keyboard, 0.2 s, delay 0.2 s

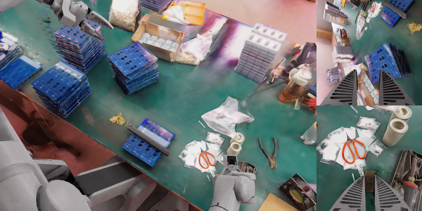R 256 1069 391, 2 92 40, 100 0 -6, 22. L -229 740 923, 74 67 2, -66 73 -19, 58. Camera 1089, 0 81 58, 100 0 0

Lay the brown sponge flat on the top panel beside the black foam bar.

R> a8 r19 w4 q2 x4 L> z2
